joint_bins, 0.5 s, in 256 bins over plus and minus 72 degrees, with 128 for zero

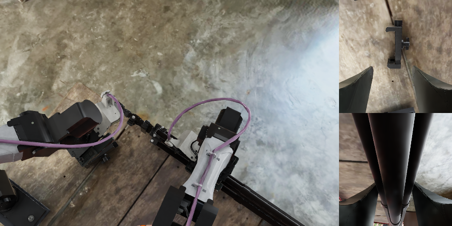R joints 10 122 84 -58 3 -81, 365 -204 29, -8 -7 -99, 100 1 -8, 49. L joints -26 70 47 -41 -4 -9, 231 111 119, 42 -14 -90, -29 -96 1, 58. Camera 142 -196 1143, 25 18 -95, 58 -81 0

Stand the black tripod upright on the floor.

128 153 179 104 121 125 14 135 119 131 133 129 134 170
